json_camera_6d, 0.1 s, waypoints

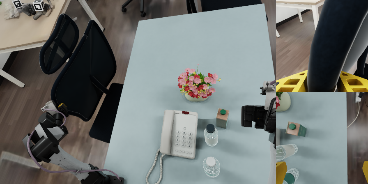R 394 72 601, 35 -1 93, 93 1 -35, 94. L -479 89 1193, -24 -60 76, 90 -43 -6, 30. Camera 974, -33 -47 -82
{"right": {"position": [0.394, 0.072, 0.601], "rotation": [0.005, -1.000, -0.009, 0.935, 0.008, -0.355], "gripper": 0.094}, "left": {"position": [-0.479, 0.089, 1.193], "rotation": [-0.364, -0.673, -0.644, 0.900, -0.433, -0.056], "gripper": 0.030}}

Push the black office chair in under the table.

{"right": {"position": [0.394, 0.071, 0.600], "rotation": [0.004, -1.000, -0.010, 0.935, 0.007, -0.355], "gripper": 0.094}, "left": {"position": [-0.435, 0.073, 1.184], "rotation": [-0.382, -0.654, -0.653, 0.906, -0.405, -0.124], "gripper": 0.000}}
